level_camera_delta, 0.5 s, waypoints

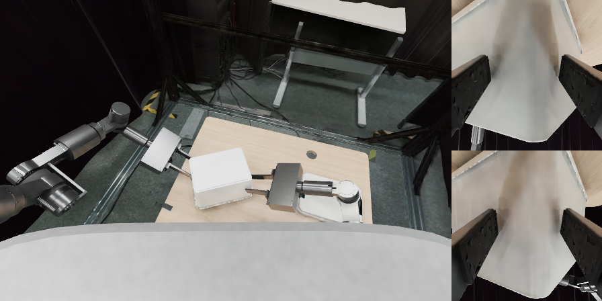R 95 742 349, -82 48 30, -34 -1 -94, 53. L -142 746 422, 83 48 -30, 33 1 94, 58. Base. Camera 837, 0 83 56, 100 0 0

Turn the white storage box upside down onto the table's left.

R498517499499500498532 L504514502501500502526 B500500500
